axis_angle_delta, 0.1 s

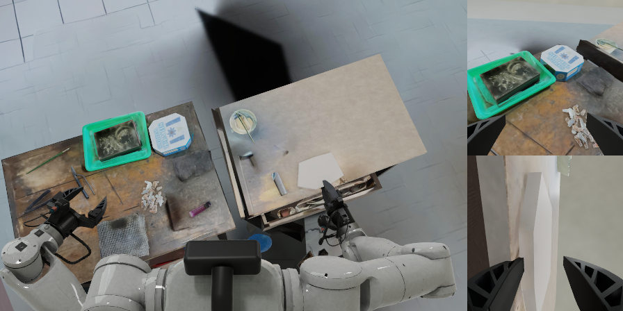R 325 -342 16, 92 33 -22, 21 8 98, 39. L 260 404 196, 75 -34 -57, -38 -92 4, 90. Camera 39 -23 1246, 31 1 -95, 0 -100 -1

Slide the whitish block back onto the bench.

right position: 0.6 0.3 0.2; rotation: 0.22 -0.93 0.30 0.6; gripper: 4.0
